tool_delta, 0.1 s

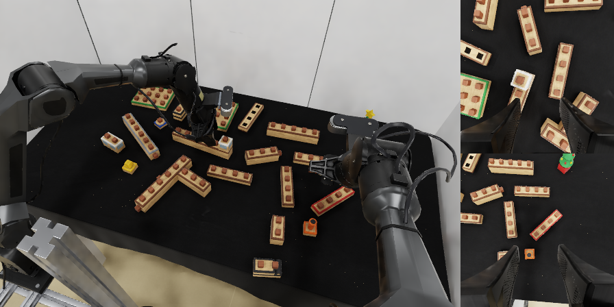R 223 509 364, 13 85 51, 98 -3 -19, 47. L -48 608 565, 30 95 5, -6 7 -100, 48. Camera 736, 0 77 63, 100 0 0

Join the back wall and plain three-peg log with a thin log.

R485524488493509513501 L519526531491497512500
